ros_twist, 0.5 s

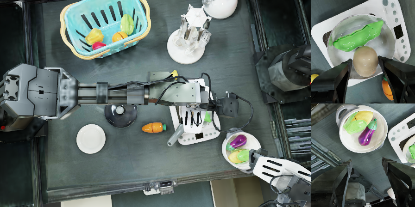R -241 -267 153, 24 1 -97, 47 87 12, 50. L -83 -113 74, -10 -18 -98, -97 26 5, 43. Camera -132 11 712, 14 -2 -99, -14 -99 0

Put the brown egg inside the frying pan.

right_twist: {linear: {x: 0.000, y: 0.000, z: 0.000}, angular: {x: 0.00, y: 0.00, z: 0.00}}
right_gripper: {position: 0.050}
left_twist: {linear: {x: 0.001, y: 0.000, z: 0.000}, angular: {x: -0.01, y: 0.00, z: 0.00}}
left_gripper: {position: 0.058}
